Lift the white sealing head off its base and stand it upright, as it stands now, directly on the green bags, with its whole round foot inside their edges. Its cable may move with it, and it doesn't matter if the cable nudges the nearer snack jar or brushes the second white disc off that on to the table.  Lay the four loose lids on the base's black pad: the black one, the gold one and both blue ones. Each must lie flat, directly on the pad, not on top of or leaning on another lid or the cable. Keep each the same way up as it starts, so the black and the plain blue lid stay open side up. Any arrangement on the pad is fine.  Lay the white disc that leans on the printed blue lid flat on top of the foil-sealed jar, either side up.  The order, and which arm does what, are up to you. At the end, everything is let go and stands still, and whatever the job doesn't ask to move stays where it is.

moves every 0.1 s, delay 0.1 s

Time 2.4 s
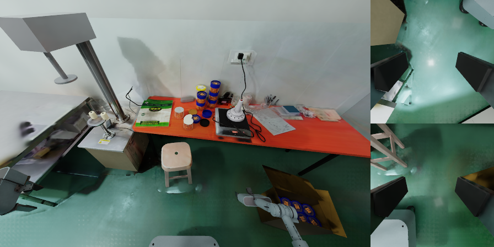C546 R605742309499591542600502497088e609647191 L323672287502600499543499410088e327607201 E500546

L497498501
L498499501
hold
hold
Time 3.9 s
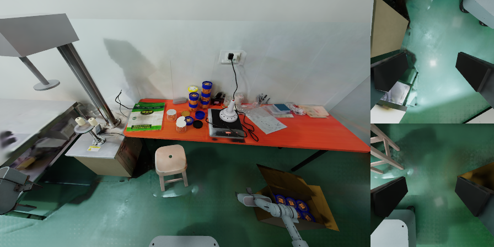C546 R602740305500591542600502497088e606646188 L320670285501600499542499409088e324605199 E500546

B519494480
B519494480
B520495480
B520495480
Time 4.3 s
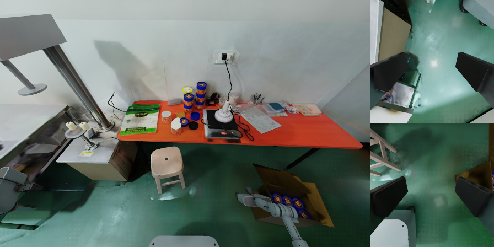C546 R603738309500591542600502496088e607644191 L321668289501600499542499409088e324603204 E500546

B520495480
B520494480
B519494480
B519494480
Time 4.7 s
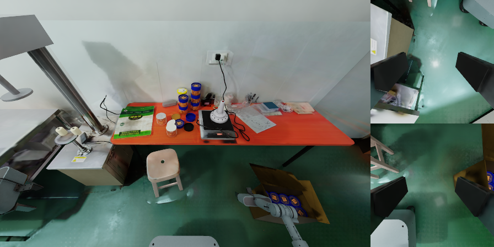C546 R603737307499591542600502497088e607642189 L321666285501600499543499410088e325602199 E500546

B519494480
B519494480
B519495480
B520495480
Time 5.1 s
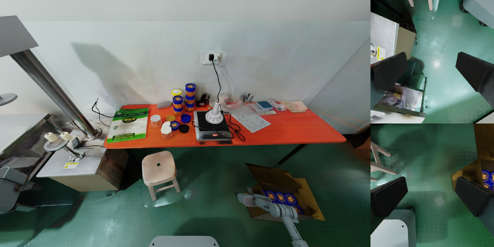C546 R602739306500591542600502496088e605645189 L320669287501600499542499409088e323604202 E500546

B520495480
B520494480
B520494480
B519494479
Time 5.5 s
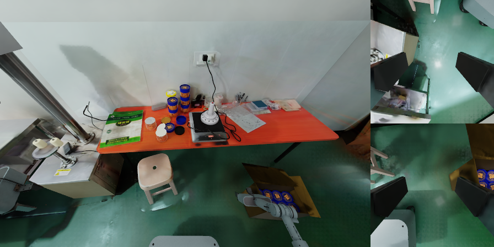C546 R603740305500591542600502497088e607645188 L321669285501600499542499409088e324605200 E500546

B519494480
B519495480
B519495480
B520495480
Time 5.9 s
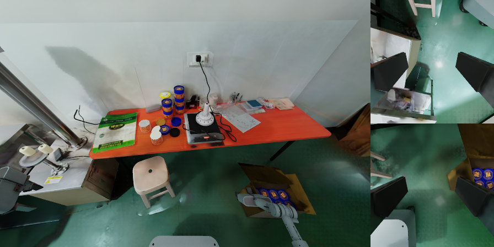C545 R602737310500591542600502496088e605642192 L320666290501600499542499409088e323601204 E500546

B520494480
B520494480
B520494480
B520495480
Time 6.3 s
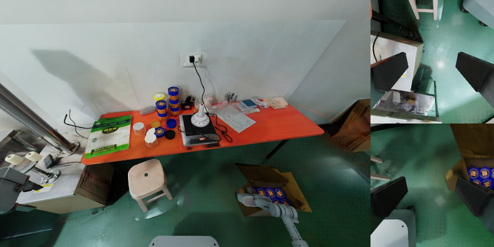C546 R603741307499591542600502497088e607646189 L321670285501600499542499409088e324605200 E500546

B519495480
B519495480
B519495480
B520494480
